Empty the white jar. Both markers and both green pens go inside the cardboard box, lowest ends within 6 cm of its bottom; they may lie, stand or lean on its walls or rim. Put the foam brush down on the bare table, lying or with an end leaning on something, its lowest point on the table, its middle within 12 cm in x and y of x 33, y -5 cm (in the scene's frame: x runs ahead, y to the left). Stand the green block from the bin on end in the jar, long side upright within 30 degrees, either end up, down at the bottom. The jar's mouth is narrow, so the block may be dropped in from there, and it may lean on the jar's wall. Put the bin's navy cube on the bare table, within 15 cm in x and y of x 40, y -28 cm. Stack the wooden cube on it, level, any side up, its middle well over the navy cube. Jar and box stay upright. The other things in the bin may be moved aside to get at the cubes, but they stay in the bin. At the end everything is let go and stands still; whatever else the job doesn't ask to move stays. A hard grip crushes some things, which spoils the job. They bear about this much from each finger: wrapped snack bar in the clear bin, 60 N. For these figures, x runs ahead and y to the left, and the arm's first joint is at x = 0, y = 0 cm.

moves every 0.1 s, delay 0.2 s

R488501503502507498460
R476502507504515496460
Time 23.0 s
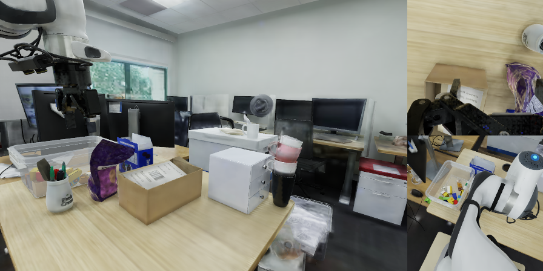C511 R425522375504600506414501552090e344433283

R461503511508528493460
R450503513513538489468
R448503511515544487477
R451503506517548485486
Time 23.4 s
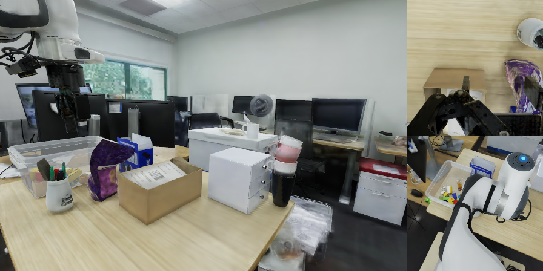C511 R417523380509599508427502568060e338436280

R458503502517549485500
R463504501517550484500
R467504501517549485500
R469504503516548485500
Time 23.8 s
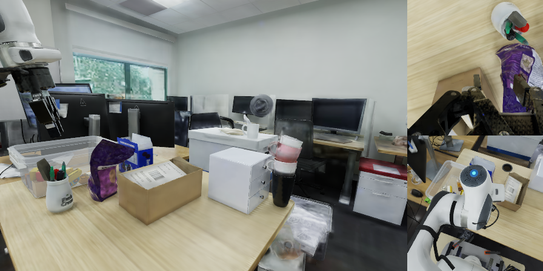C511 R401525383527596512465498594046e324445273

R469505505516546486500
R468506506515545487500
R471508504512539490500
R473508504510533492500
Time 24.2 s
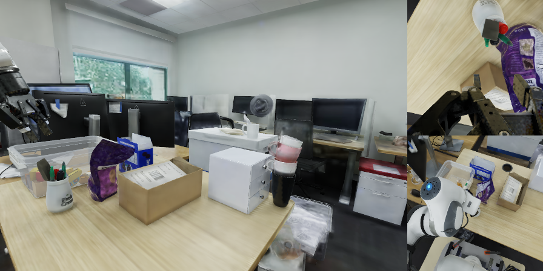C511 R389527386545589510508485599046e311456270

R480508504507525495500
R486510504505520497500
R492506503503513499500
R496503502502509500500e487508511
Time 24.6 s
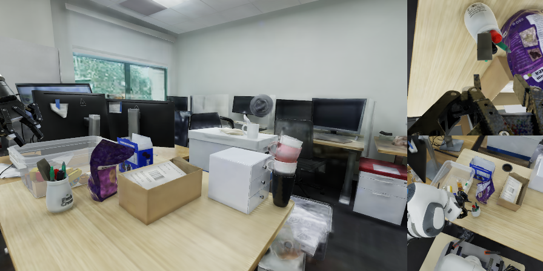C511 R382531387554584504532475591046e304461272

R496500501501505501500e490506508
R496499501500504501500
R497498500500503501500
R497498500500503501500
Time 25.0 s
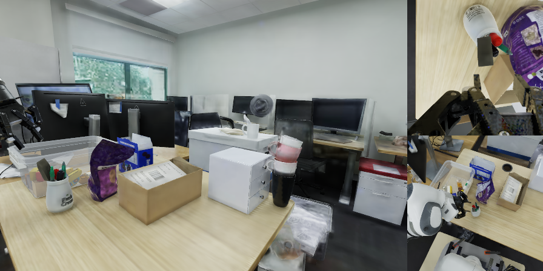C511 R382532387555584503536473589046e302463274

R498497500
R499498500
hold
hold
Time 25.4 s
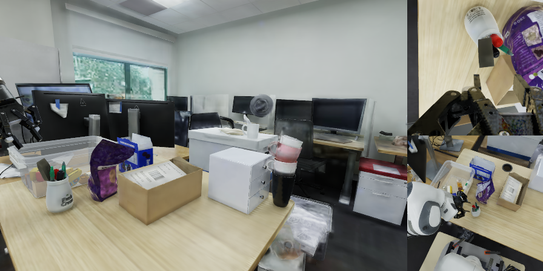C511 R381532387554584502538473588046e301463275

hold
hold
hold
R502513500
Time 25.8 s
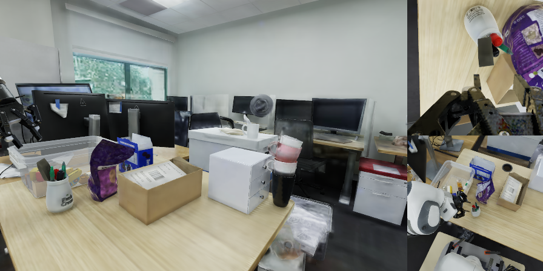C511 R381532387554584502539473588046e300464275

R504527499
R511538499
R518545501
R521543502
R520539503
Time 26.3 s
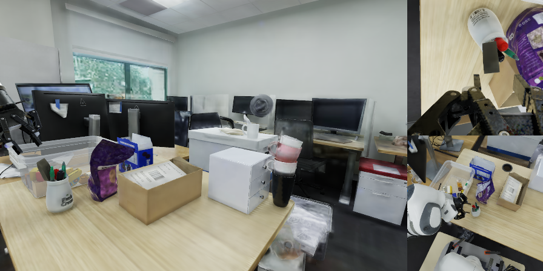C511 R382539386555583501538474589046e300463278

R515532504
R511527505
R506519505e505488515
R502514505e503492509
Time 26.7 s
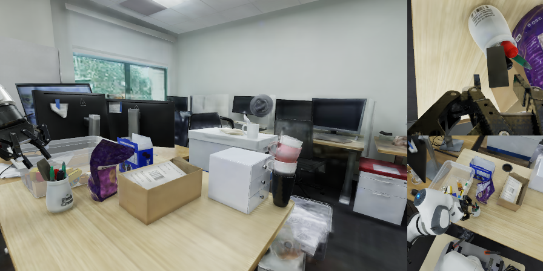C511 R388547386555583500539474589046e299461283

R501509504
R501505504502497500500
R501504504502497500489
R501504504502497500489
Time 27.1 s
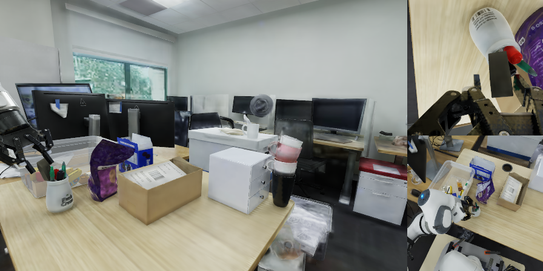C511 R389550386554584499540475588046e299459286

R501504502501497500460
R500504501500498501465
R499503500500498501466
R498502500500499501475
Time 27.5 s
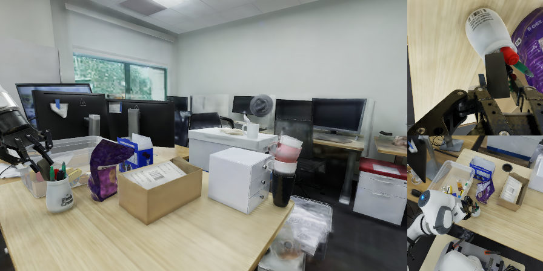C511 R389550387555583502539473588030e300459286

R498502499499499501475
R498502499499500501475
R498502499
R498502499
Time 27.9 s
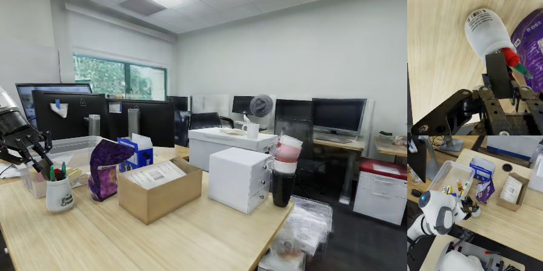C511 R389550388555583503537473589025e300459285

R498502499
R498502499
R498502499
R498502499
R498502499
R498502499
R498502499
R498502499
R498502499
R498502499
R498491496
R499481493
R498469489
R499458485
R500450484
R500446484499500496490
R500442485499501495490
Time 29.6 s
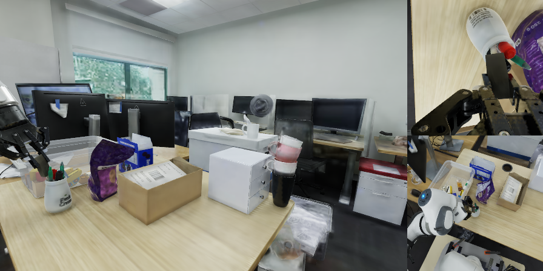C511 R388544385551586503538475589025e301460281

R500440485499501495490e486538475
R500439484499502495490e486537479
R500438482499502495490
R501435475500502498490
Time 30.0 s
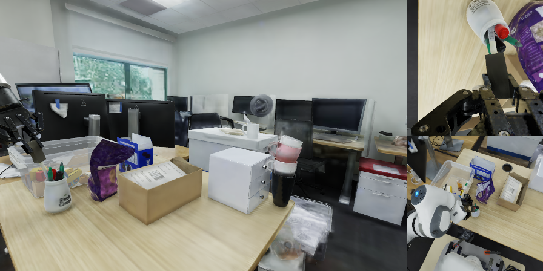C511 R387532383551586503537474589025e300466273

R502433468501501502490
R505440459503501508490
R508449452505501513490
R514467448506500517490
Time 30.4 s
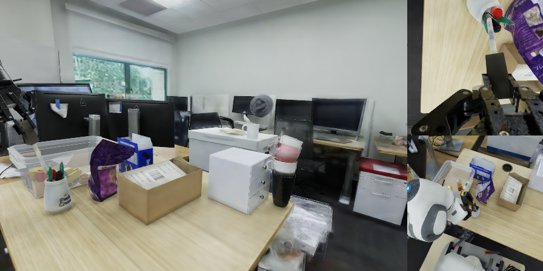C511 R387519378549587504538475589025e299471269

R518481447507500519490
R524500451507500522490
R529514454507500525490
R532525461507500527490
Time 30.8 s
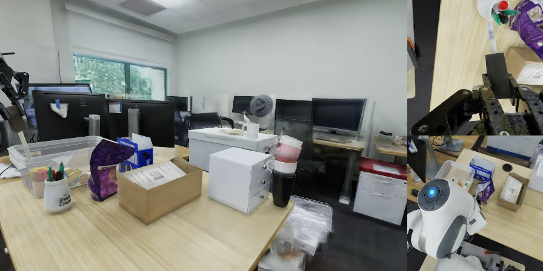C511 R392511366527595513542476587025e302471264

R533530468507499529490
R531532476507499529490
R532532483506499528490
R531532489506499527490
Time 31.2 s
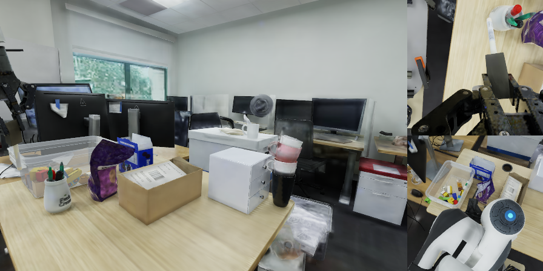C511 R398519358502597522546479586025e307465265

R530531492505499526490
R529529496505499525490e575433542
R529526498506499524490e581439546
R529526500505499523490
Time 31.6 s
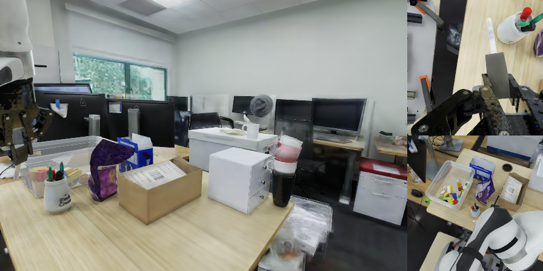C511 R405532354472591531549486586025e323446273

R530527500505499522490
R529527501505499521490
R528528503505498520490
R526528503504497519490
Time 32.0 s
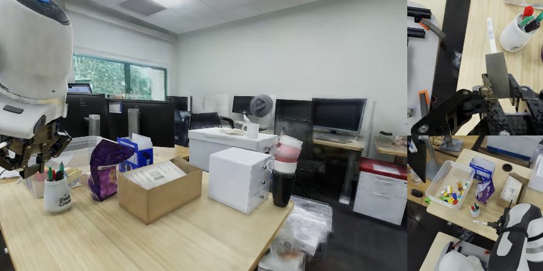C511 R409541354455582536551491585025e341434284

R523528503504497519490
R521528503504497518490
R520528503504497517490
R520535504503497513490
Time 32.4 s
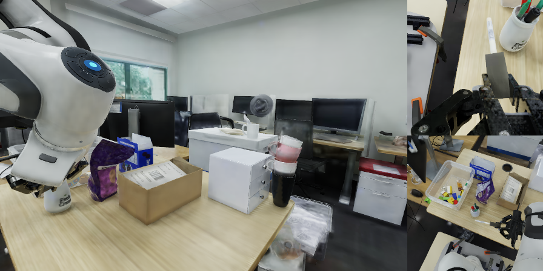C511 R414552355442571540552495585025e365428299

R521542505502497510490
R517544505501497507490
R514543505501497505490
R511535505501497503490
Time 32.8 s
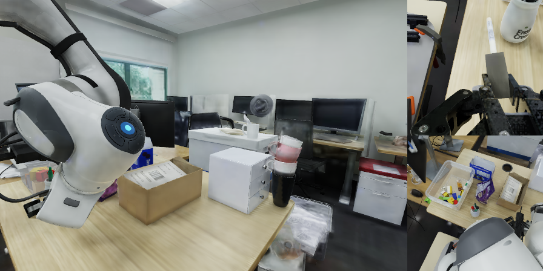C511 R419567355434562541552499585025e386433317

R510527505501498502490
R510518506
R511511506
R511502506
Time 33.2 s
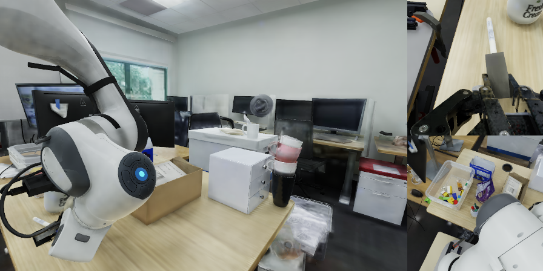C511 R419580355431560539551502586025e397439328

R511496506
R510492507
R510491507
R508491506
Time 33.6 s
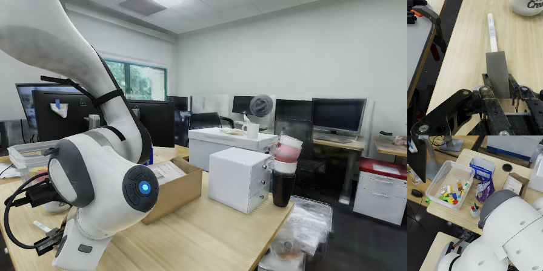C511 R419583355430560539550502587025e400441331

R504492504
R500492502
R498493502
R497493501
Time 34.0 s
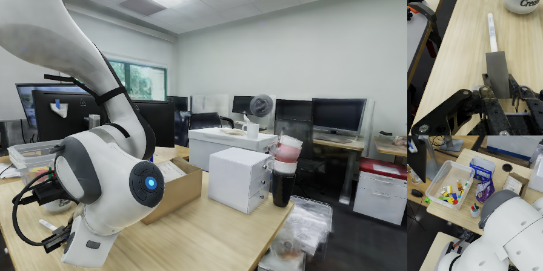C511 R422582356431561540550500587025e400441331

R496495501
R496496500
R496498499
R496500498
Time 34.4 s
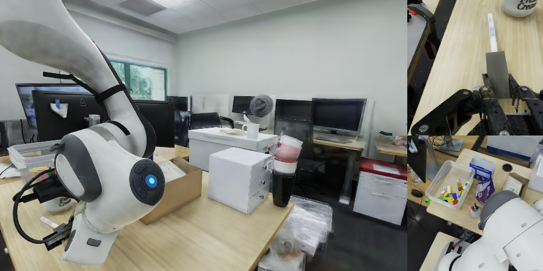C511 R422580357431560540550499586025e400441330

R497500498
R498501498
hold
hold
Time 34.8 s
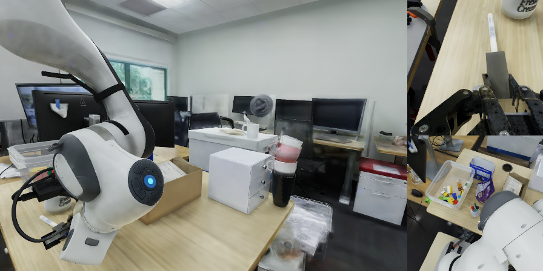C511 R421580357431560541551500586025e399441330

hold
R501500499500499499517
R501500499500499499517
R501500499500499499517
R500501499500499499511
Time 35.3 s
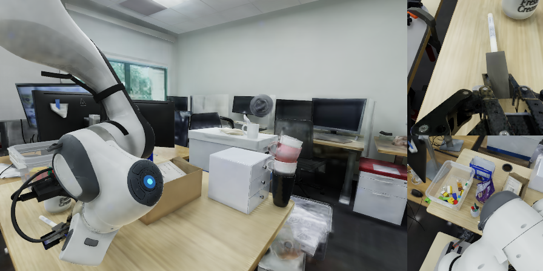C511 R421580357431560541551500586028e399441330

R503487497
R505473495
R505461498501497498500
R504453501503494497500
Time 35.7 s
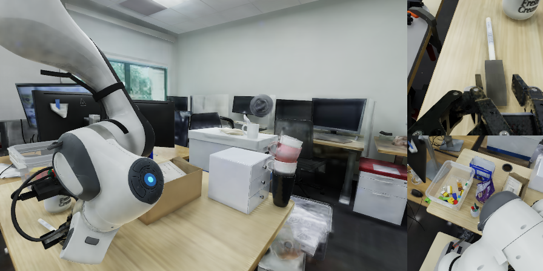C511 R422579356431560539549500587042e397439328

R494447515507481490500
R483445527511468483500
R473446538515454476500
R465448545519445472500
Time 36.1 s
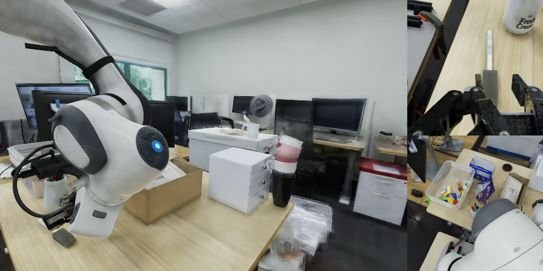C511 R423565358430564532536493593042e388434321

R464455546521441469487
R465460544522439467487
R466464542523440468490
R466466542523440469500
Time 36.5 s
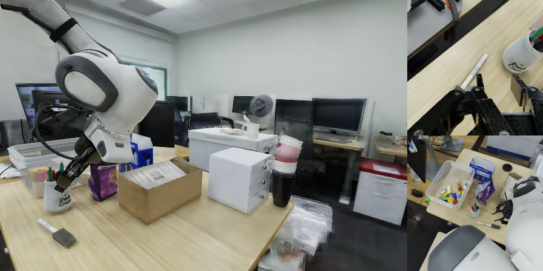C511 R414551370437577509484476596035e374429312

R468471540520448474500
R469476538517455478500
R475489530513466484500
R480500524510474489500
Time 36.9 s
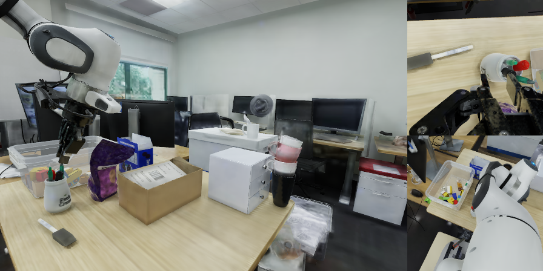C511 R403539385466594496425475561029e360428300

R489507515506483494500
R495509508503490498500
R499508505502494500500
R500507504502495500500
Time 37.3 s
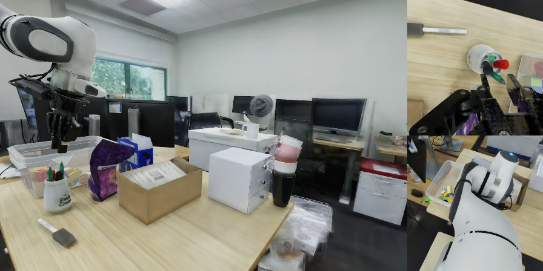C511 R398537390476597497413480544029e357428295

R500506505502495500500
R500506504502496501500
R500505504501497501500
R499504504
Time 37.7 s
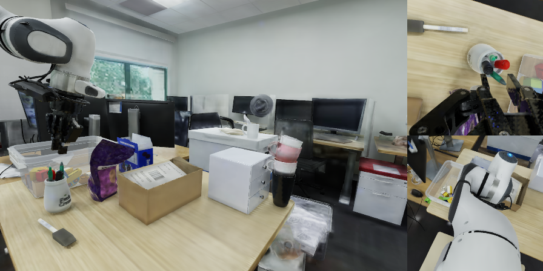C511 R399538390477597498412480542029e357428295

R499503504
R500502503
R500500502
R500499502
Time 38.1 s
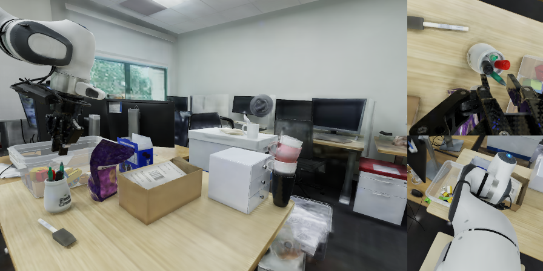C511 R398539390477597497411480540029e357428296

R500498502
R500497503
R499497503
R499498502
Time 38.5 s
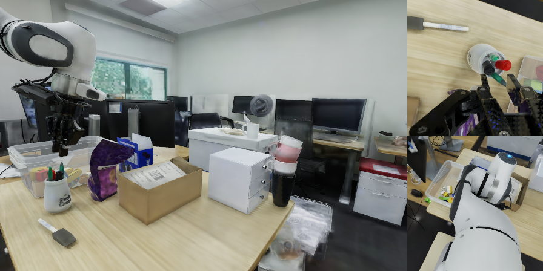C511 R399539390476597497411479540029e357428296

R499499501
hold
hold
hold
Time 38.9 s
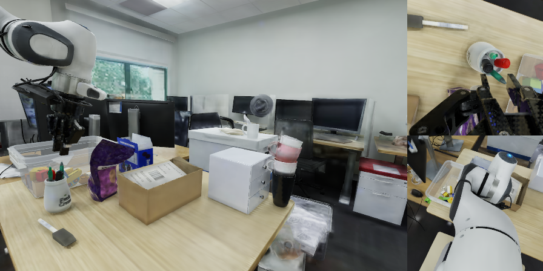C511 R399539391476597498411479540029e358428296

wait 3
R496503495502500499495
R493507492505501498495
R490512488510502496500
R488516484514502494500
R487516483515502494500
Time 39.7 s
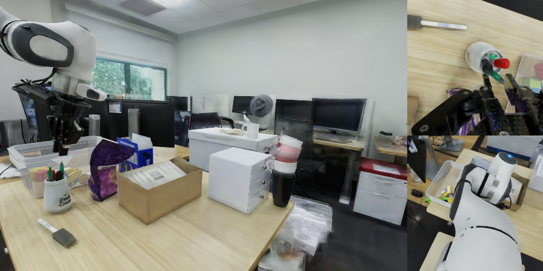C511 R398540391476597499411478541024e357428295

R487514483515502494500
R489513486513502495500
R490513490511502495500
R492513494508501496500
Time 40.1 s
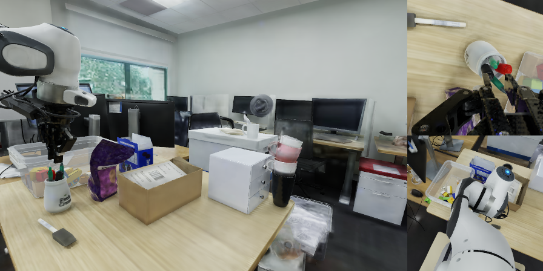C511 R395545388480597511411477540025e354430287

R493514497505500497500
R495510498504500498500
R497507499503500498500
R499504499
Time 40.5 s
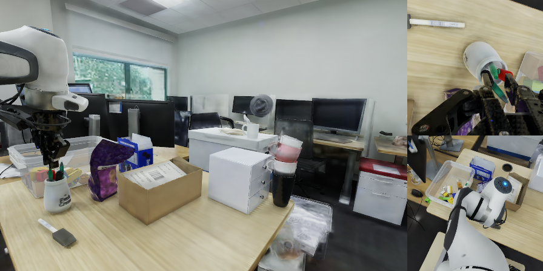C511 R394548387482597516411477540025e352432283

R499503498
R499503498
R499503498
R497509499
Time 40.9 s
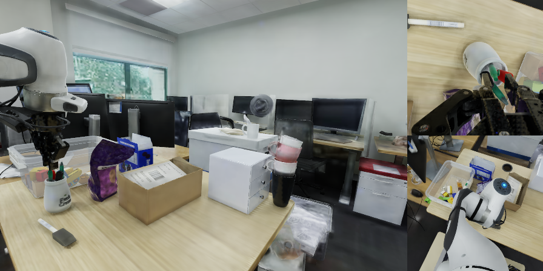C511 R394549387482597517411477540025e352432283

R496513501
R496514501
R497514502
R499510502
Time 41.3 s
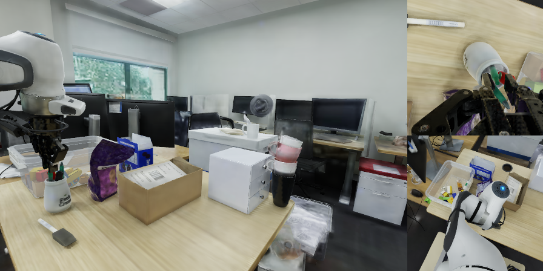C511 R393551387484597519411477539025e352432283

R501507502
R502504502
R502503502
R502502502499499501493
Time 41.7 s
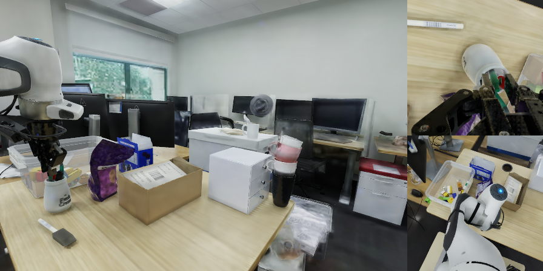C511 R392553387484597519411477539025e353431284

R501502502499499501493
R501502502499500500477e498498509
R502501502499500500483e497498508
R502500502499500500485
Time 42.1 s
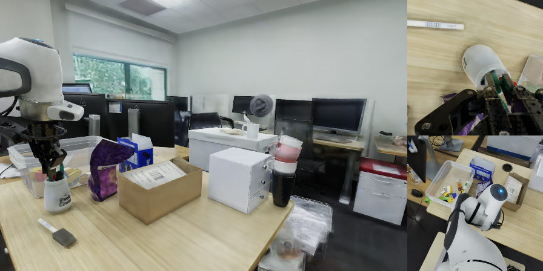C511 R392554387483597519411477539016e353431284

R503500501499500499487
R502500500499500500487
R502500499499500500487
R501500498
